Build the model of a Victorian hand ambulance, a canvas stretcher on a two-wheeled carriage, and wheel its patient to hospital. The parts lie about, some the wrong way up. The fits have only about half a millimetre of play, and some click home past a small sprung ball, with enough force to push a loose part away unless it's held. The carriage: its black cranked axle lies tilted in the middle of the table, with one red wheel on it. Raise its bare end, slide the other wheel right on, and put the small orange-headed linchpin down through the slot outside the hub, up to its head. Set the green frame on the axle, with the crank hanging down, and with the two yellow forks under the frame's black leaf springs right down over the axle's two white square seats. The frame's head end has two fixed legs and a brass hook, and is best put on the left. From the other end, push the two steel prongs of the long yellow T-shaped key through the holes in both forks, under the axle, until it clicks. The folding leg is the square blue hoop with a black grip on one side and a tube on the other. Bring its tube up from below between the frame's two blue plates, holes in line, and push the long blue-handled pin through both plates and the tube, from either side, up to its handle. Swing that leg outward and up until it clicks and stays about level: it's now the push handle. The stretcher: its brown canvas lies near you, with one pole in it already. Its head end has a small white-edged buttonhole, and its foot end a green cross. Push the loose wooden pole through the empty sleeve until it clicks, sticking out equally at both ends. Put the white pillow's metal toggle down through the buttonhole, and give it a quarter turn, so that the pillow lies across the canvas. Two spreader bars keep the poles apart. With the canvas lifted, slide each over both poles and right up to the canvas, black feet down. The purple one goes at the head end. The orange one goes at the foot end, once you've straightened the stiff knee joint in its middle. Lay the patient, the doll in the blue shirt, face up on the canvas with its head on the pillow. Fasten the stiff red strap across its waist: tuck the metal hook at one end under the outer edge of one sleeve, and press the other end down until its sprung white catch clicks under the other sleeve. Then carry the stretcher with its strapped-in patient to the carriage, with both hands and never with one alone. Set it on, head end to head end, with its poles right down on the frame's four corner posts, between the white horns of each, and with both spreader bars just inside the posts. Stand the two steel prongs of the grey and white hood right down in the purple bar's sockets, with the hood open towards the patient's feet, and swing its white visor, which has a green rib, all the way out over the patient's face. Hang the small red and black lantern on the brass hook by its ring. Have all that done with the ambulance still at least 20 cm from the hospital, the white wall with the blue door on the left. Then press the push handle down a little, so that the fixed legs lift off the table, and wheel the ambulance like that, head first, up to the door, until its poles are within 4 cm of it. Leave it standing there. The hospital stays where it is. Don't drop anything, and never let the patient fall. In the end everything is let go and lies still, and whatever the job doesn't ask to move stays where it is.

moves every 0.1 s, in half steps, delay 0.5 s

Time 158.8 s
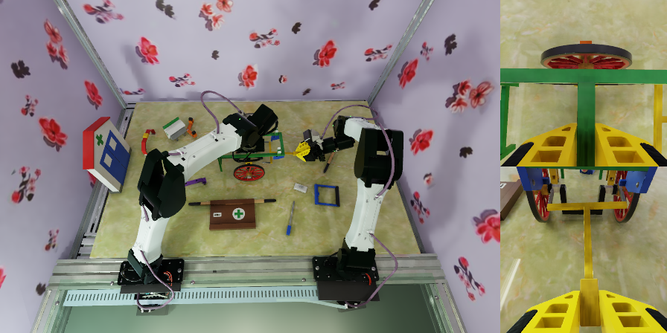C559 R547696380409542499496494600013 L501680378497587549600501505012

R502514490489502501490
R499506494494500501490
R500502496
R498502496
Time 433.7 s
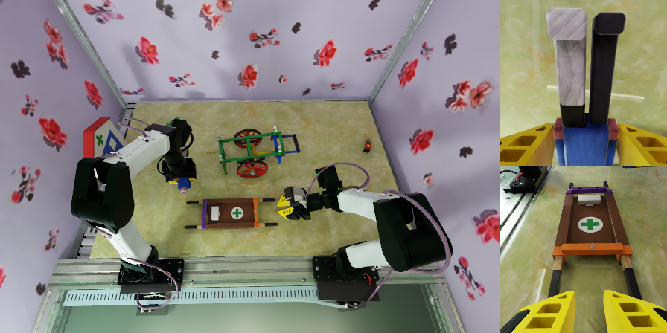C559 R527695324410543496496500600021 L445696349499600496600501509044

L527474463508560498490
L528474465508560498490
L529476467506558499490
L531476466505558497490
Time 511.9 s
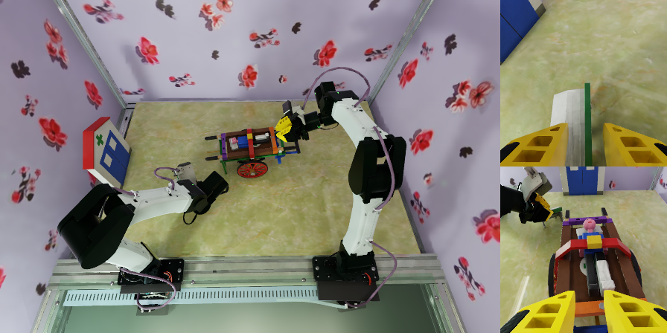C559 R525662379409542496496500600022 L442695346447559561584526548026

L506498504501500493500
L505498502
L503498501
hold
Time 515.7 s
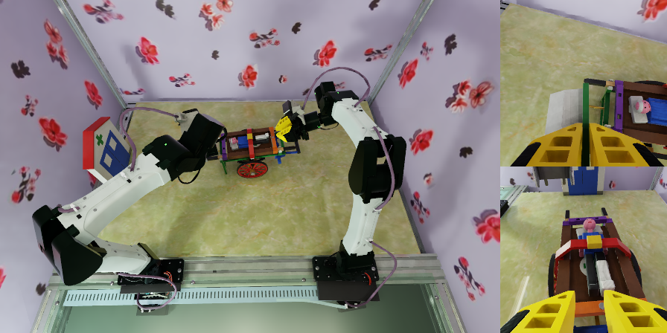C559 R525662379409542496496500600022 L467649364490565575597489523005

L551490545510512484496
L544496539509510487496
L541502536509508487496
L535502532508506490496
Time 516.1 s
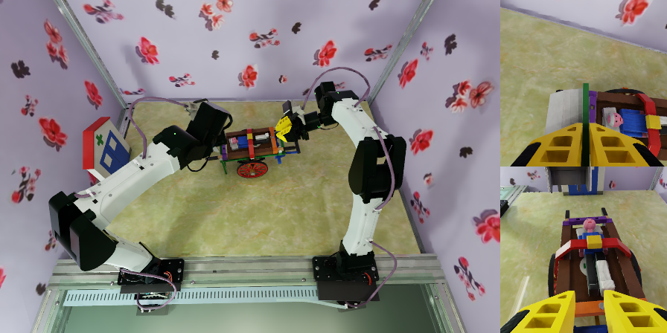C559 R525662379409542496496500600022 L475649372499564577597482516005

L530506528509506491496
L528514522507504492496
L524520520506504493496
L524526518502504495496
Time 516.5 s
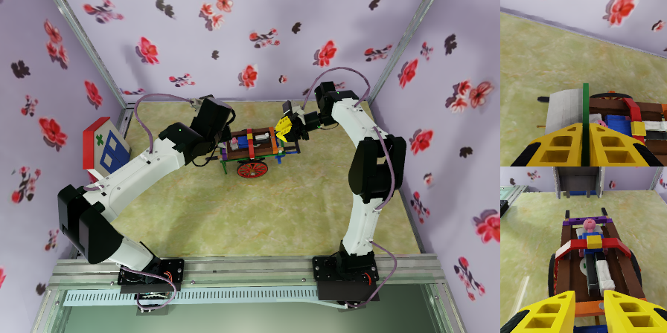C559 R525662379409542496496500600022 L479650375504563577597478513005

L524526518504504494496
L524522518504504494496
L523518516505504496496
L521510517505504496496
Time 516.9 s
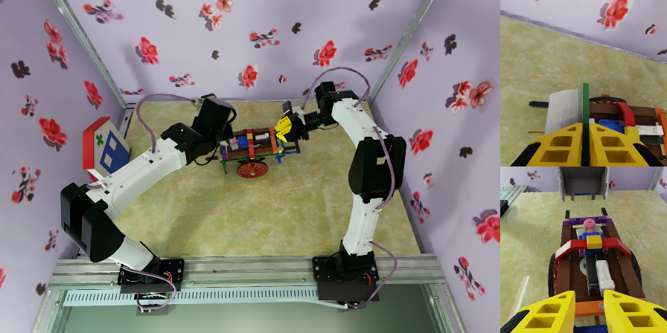C559 R525662379409542496496500600022 L480650377506562579596476512005

L521508517505504496496
L520510515503504497496
L520512515
L519510513
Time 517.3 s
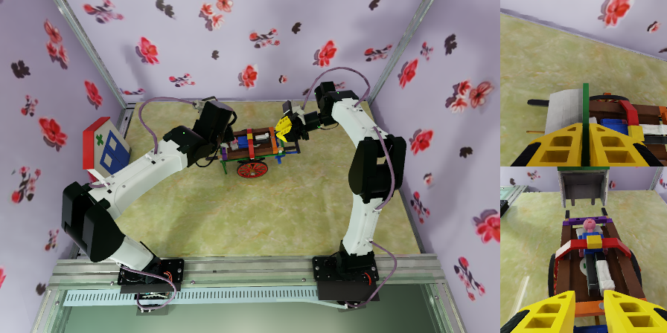C559 R525662379409542496496500600022 L480652377506562578596476512005

L513506509
L508500503
L504498500
hold
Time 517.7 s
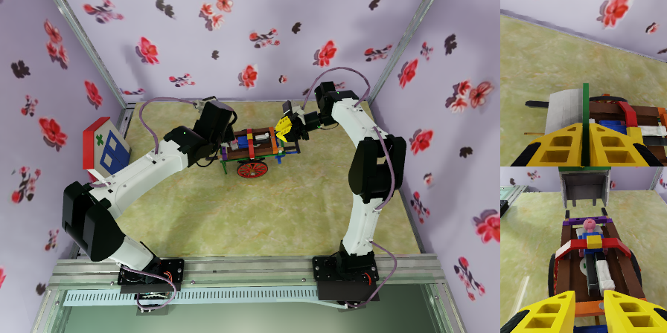C559 R525662379409542496496500600022 L481653378507561579596475511005

hold
hold
L501502497
L500506496502498499496
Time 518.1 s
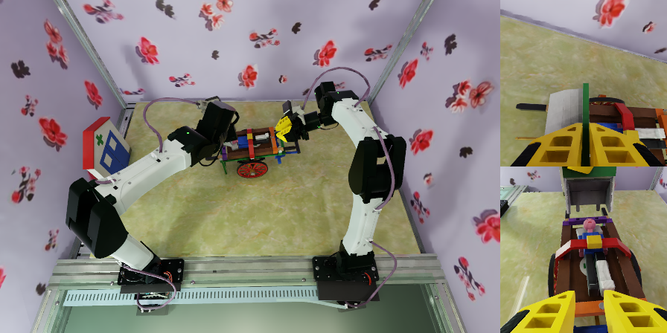C559 R525662379409542496496500600022 L482654379508560579596474510005

L500510496
L497508495
L499500498504496498496
L500498500505496497496
L500494500505496497496
L499494498505496497496
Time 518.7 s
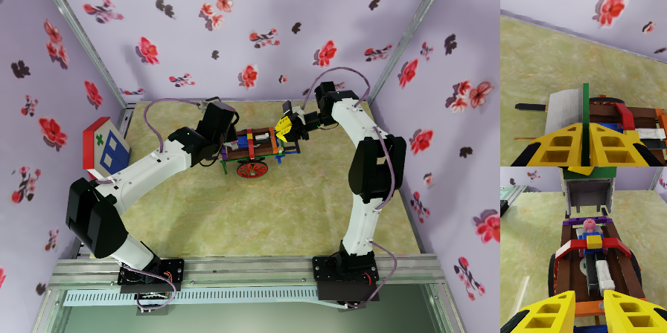C559 R525662379409542496496500600022 L482656379508561579596475510005

L497490499504496498496
L497490499504496498496
L497490497
L497490497504496498496
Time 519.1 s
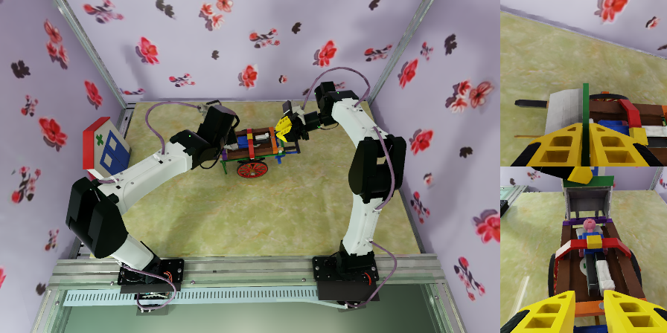C559 R525662379409542496496500600022 L483657379508561579596474510005

L495490498
L496490500
L494488501
L496488500
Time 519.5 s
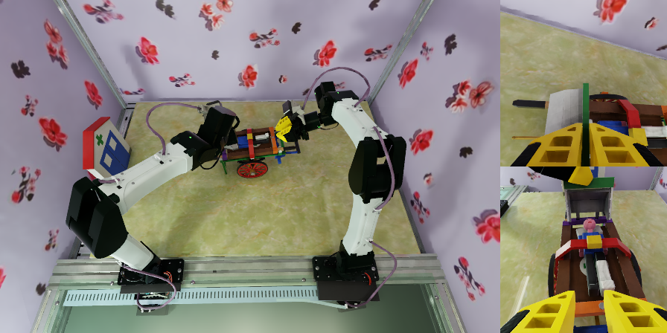C559 R525662379409542496496500600022 L483658378508561579596474509005

L497490499
L497490499
L499492498
L499492498
hold
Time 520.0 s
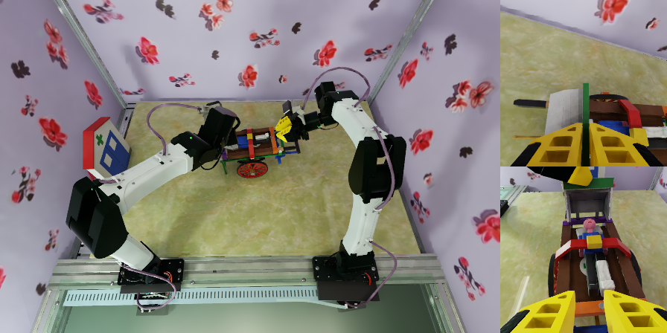C559 R525662379409542496496500600022 L482658378507560580596474511005

hold
hold
hold
L504504500
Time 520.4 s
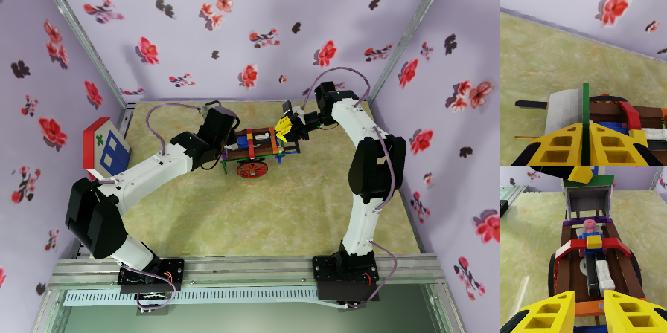C559 R525662379409542496496500600022 L482656378507559580596474511005

L506508499
L504508500
L503506501
L501506502
L501504502
L501504502
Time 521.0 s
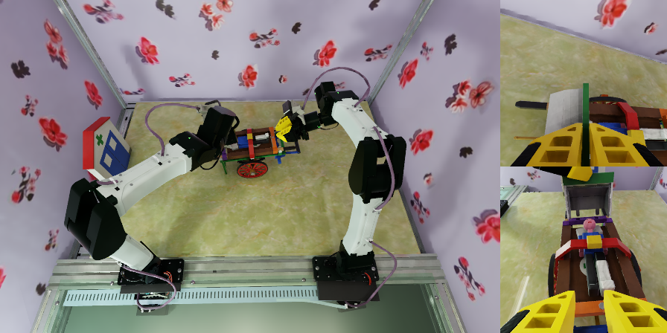C559 R525662379409542496496500600022 L483656378508559580596473510005

L501504502
L501504502
L501504502
L501504502
L501504502
L501504502
L501504502
L501504502
L501508502
L503510501
L501512502
L500516500
L500520500
L502520499
L502520499
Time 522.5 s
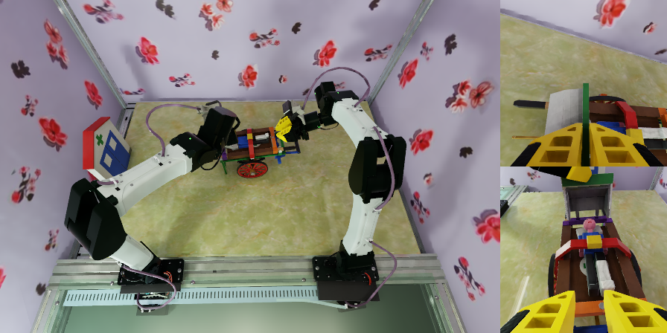C559 R525662379409542496496500600022 L483656378508559581596473510005

L503520501
L500520500
L501516502
L502516499
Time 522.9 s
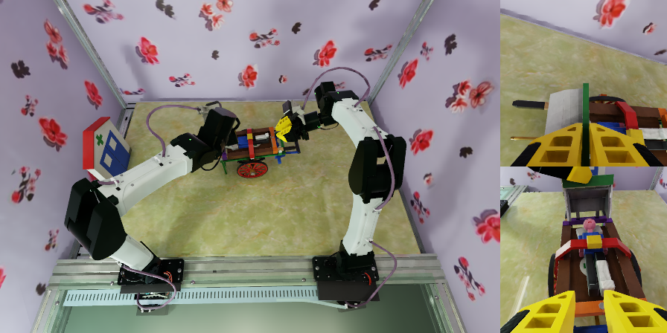C559 R525662379409542496496500600022 L483657378508558581596473510005

L500514500
L500514500
L500514500
L502514499
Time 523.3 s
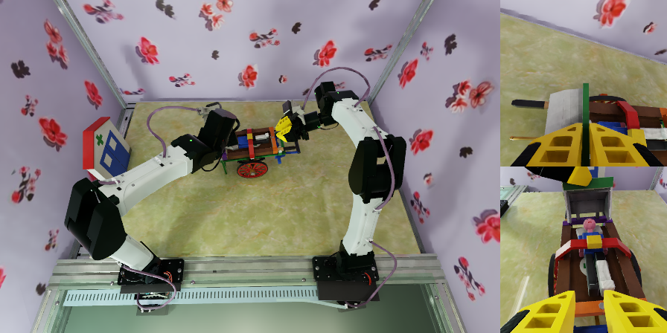C559 R525662379409542496496500600022 L483658378508558581596473510005

L502512499
L502508499
hold
hold
hold
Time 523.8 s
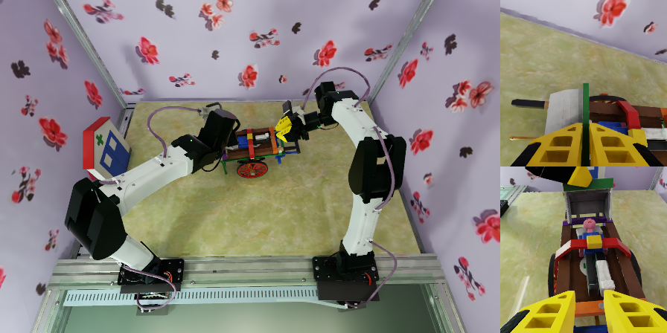C559 R525662379409542496496500600022 L483659378508559581596473511005

L500502500
L500504500
L500508500
L501508502
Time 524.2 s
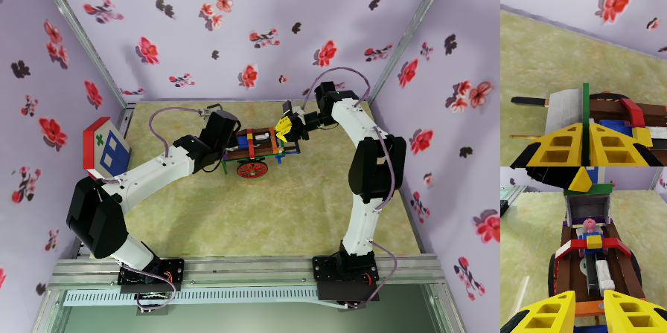C559 R525662379409542496496500600022 L483660378507559580596474511005

L501506502
L501504502
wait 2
L504502500498500510496
L509498500498500519496
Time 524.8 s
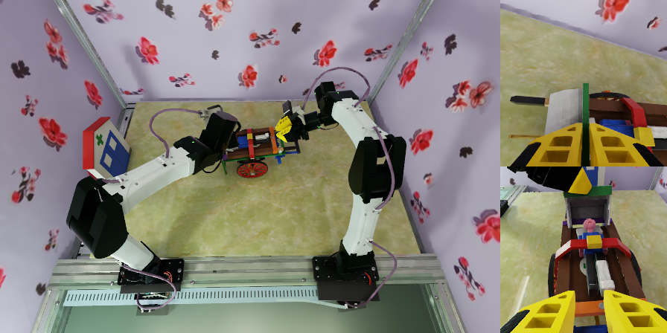C559 R525662379409542496496500600022 L483661378507559580596474511005

L516496501496500530496
L519494502494500540496
L514494502493500547496
L504494500493498552496
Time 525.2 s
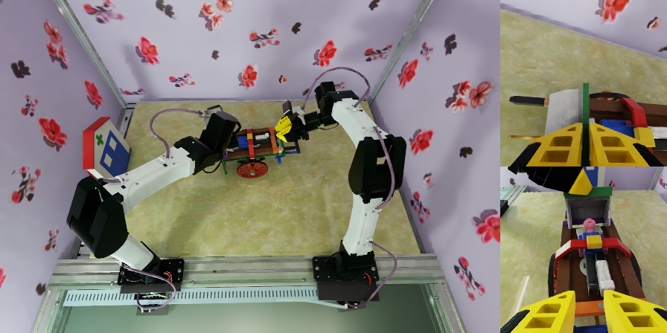C559 R525662379409542496496500600022 L483661378507559580596474511005

L497496499493496556496
L493498499492496559496
L490500498493496561496
L490502498493496561496
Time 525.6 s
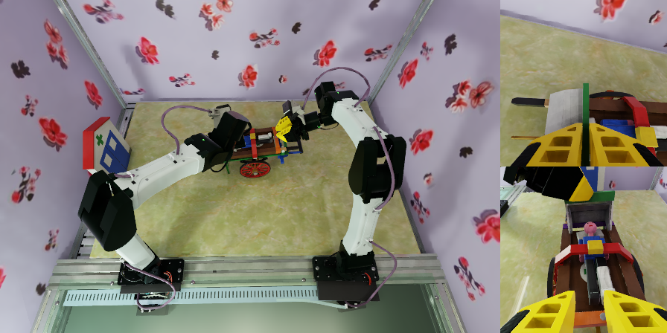C559 R525662379409542496496500600022 L489661379501560580598486510005

L488504499493494561496
L488506499491494561496
L486506498491494561496
L483508497491494557496
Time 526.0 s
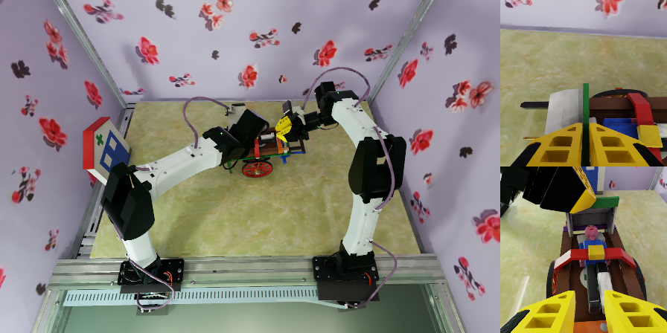C559 R525662379409542496496500600022 L494661380487560579599510509005

L479506497493494547496
L479508497492496545496
L480508496491496548496
L482508495491496544496
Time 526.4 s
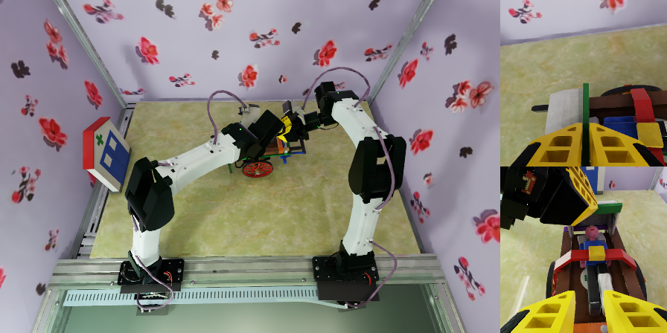C559 R525662379409542496496500600022 L497661380474557578595531509005

L478508495492496541496
L478508495493496536496
L476506496492496530496
L476504496492496526496
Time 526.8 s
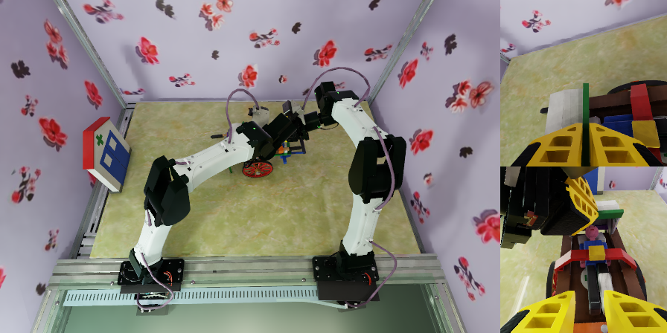C559 R525662379409542496496500600022 L499662380465553577589545509005

L472504493493496523496
L473502495494496520496
L473502495495496518496
L473502495495496518496
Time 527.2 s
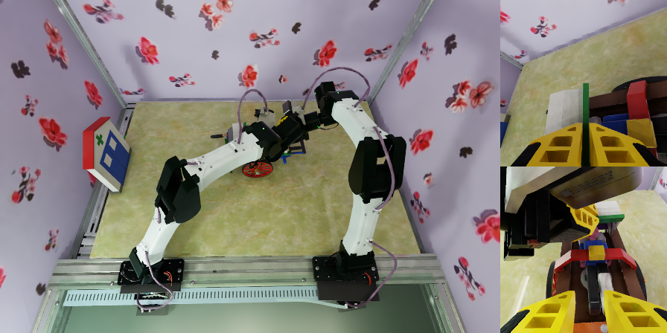C559 R525662379409542496496500600022 L500663380460550577583554509005

L476502496494498516496
L479500497495498513496
L483500497495498509496
L488498497496498506496
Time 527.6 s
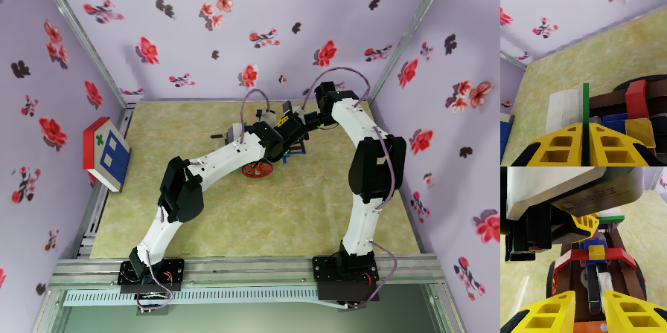C559 R525662379409542496496500600022 L500663380458549576582556509005

L493498499
L497498499
hold
hold
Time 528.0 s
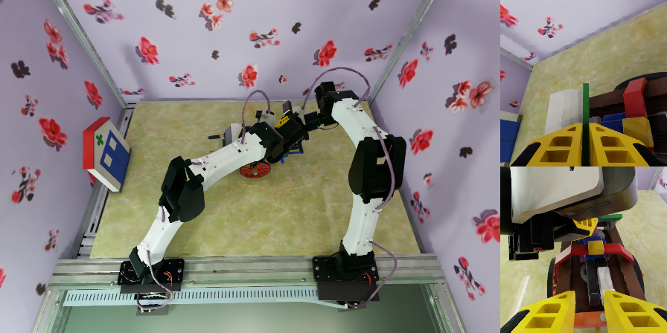C559 R525662379409542496496500600022 L498664380455547576579561509005

hold
L504498498
L504498500
L504498500
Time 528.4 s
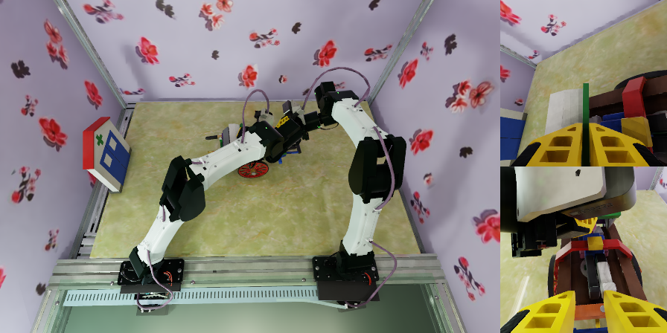C559 R525662379409542496496500600022 L497664380453548575578562509005

L504498500
L504498500
L504498498
R527488501500502500522 L504498498501502497514
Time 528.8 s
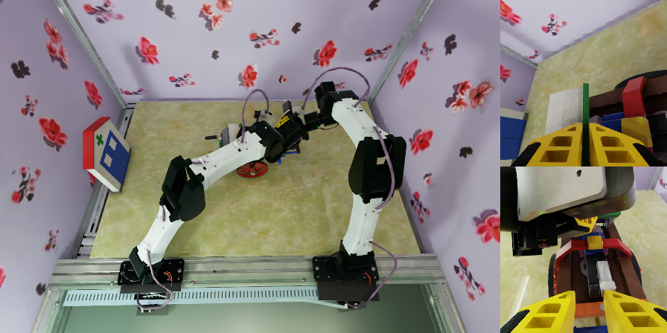C559 R525662379409542496496500600022 L496664380453547574577563509005

R554476502499504498522 L504498498501502497509
R561472503499504498512 L502498499501502497507
R572478502495518498500
R571496496488530497500
R569506492482540495500 L511488482
R566492500490548493500 L521472464
R560482512498550492500 L525460453499502489500
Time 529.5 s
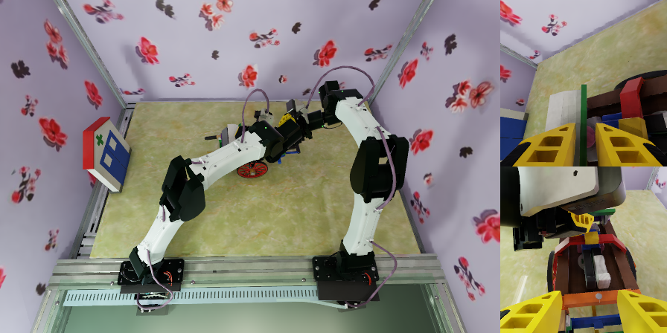C559 R531659381409543501499497600043 L496664380453547574577563508014

R558486520500552491500 L527456444497504484500
R561492527500554491500 L508468450491508476500
R564498530498556490500 L493464457486512465500
R567496531498558490500 L485452463486516451500
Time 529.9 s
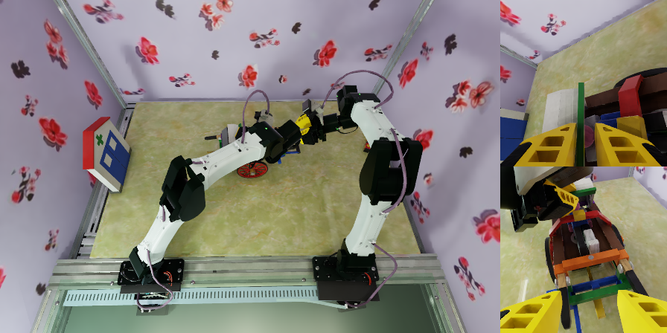C559 R543662380411545511517508598043 L497663379453548575577563508014

R567492531499558489500 L495446474488520441500
R569492530499558489500 L502456481488522441500
R572494528499560489500 L509468485487524442500
R576498527499560489500 L515478484485526443500
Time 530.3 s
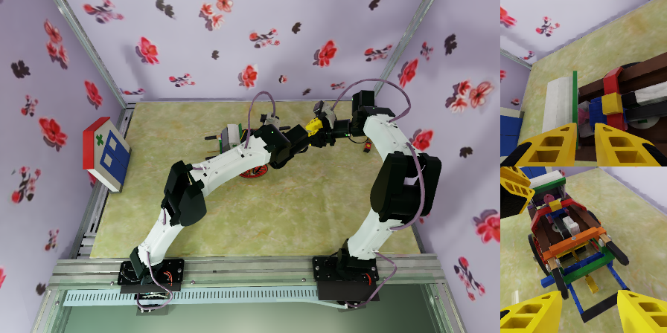C559 R551664380418549530541512591043 L500660371460553575581559502014

R578500526501560488500 L519478480485528443500
R580502525501560488500 L521474479486528440500
R583504523503562488500 L525470478486528440500
R587508522502562486500 L528470478488528440500
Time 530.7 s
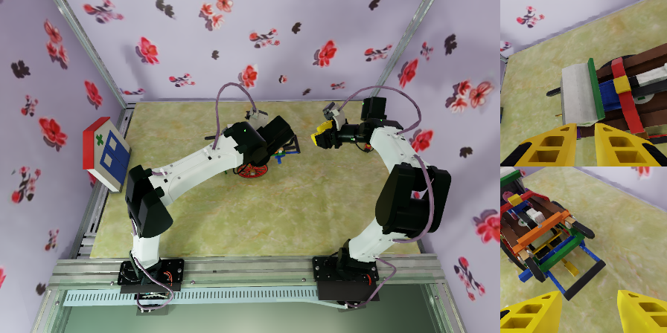C559 R562667382432555549566515574043 L496652365483566573594534491014

R591510520504562485500 L529472478488530440500
R597514519504562485500 L530476475488530440500
R600520516504562485500 L532472474489530439500
R578502517509548487500 L535470481494526450500
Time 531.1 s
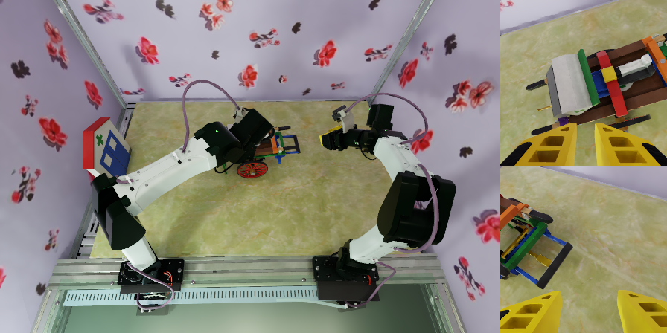C559 R570671383447560560582517555043 L494651362503573569597513481014

R576504516509546487500 L537468481494526450500
R580506516509548485500 L537468481494526448500
R571504516509542487500 L530470484495522456500
R578512512507544486500 L529464482495522452500
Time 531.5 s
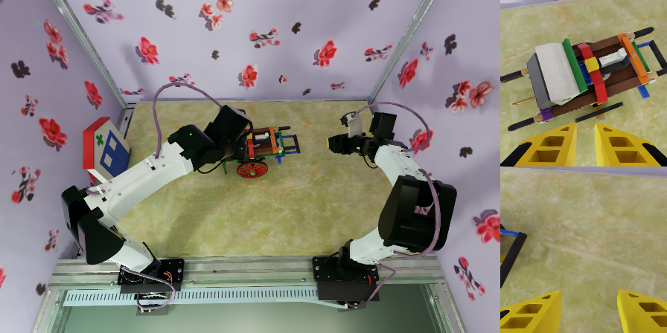C559 R582679383467567567594516531043 L494650358526575561596489473014

R585522512507548486500 L532460479497524446500
R574520512505542487500 L527464481498520453500
R579530510503546488500 L528458478496522449500
R584532510503548488500 L532452479496526444500
